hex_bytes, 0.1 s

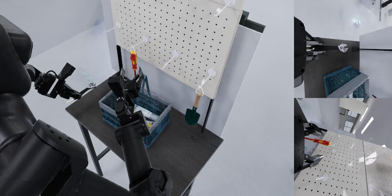R -66 656 735, 11 -16 98, 96 -26 -15, 69. L -370 918 833, 40 82 41, 74 -3 -67, 21. Camera 1013, 0 75 66, 100 0 0

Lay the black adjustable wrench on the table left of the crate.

7DD7ED8387E07AE85E5787B0804874800800800FFF
